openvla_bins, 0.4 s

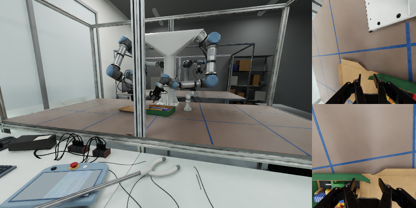R -154 13 1228, 7 93 35, -91 -8 40, 75. L -45 -36 1474, -49 84 22, 81 53 -26, 45. Camera 341, 0 -98 -20

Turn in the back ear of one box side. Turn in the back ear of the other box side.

127 136 131 126 128 128 68 127 139 129 127 128 127 0
